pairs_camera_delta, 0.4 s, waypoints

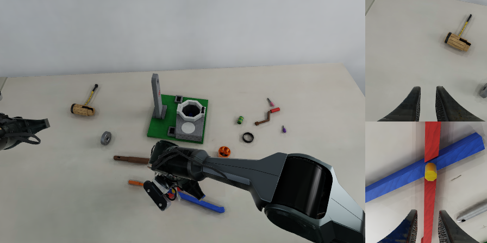R 8 166 696, 19 41 89, -64 -63 43, 23. L -382 16 568, -24 -11 97, 95 -25 20, 17. Camera 714, 0 -56 -83

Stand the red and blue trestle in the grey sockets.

R: position x=+4 y=+12 z=+27 rotation rx=+0.2 ry=-0.3 rz=+0.3 grip=+1 | L: rotation rx=+0.0 ry=+0.0 rz=+0.1 grip=-1
